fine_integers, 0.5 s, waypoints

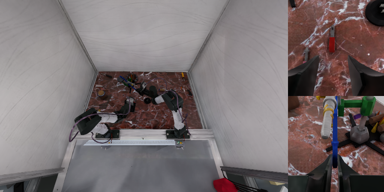R 410 63 96, 49 87 -6, 87 -49 3, 8. L 261 101 59, 85 -33 -41, -36 -93 1, 45. Camera -178 4 964, 51 -1 -86, 0 -100 1
40999,6315,9596,-16249,-9734,-15605,787,26073,10142,5897,24388,-4415,15746,4482

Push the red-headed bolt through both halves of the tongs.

40998,6315,9576,-16252,-9735,-15602,0,26707,10178,6749,24229,-4324,16207,4519
